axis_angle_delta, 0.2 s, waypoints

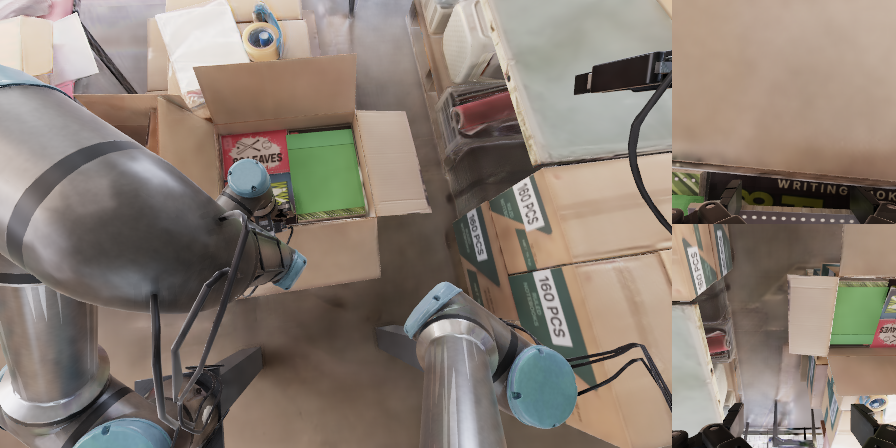R 377 -367 837, 48 2 -88, 0 100 2, 87. L 421 114 251, -1 1 -100, -7 100 1, 87. Camera 162 30 1156, 24 -11 -96, -15 -99 8

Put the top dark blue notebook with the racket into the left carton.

left position: 0.6 0.0 0.2; rotation: -0.85 -0.53 -0.06 9.3; gripper: 8.8
